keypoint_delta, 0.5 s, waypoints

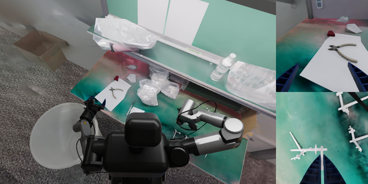R 359 1109 344, 21 98 4, -77 19 -61, 4. L -313 1102 531, 28 27 92, 96 0 -29, 102. Camera 1185, 1 88 48, 100 -1 0

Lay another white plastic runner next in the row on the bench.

R479490496473507472471501507
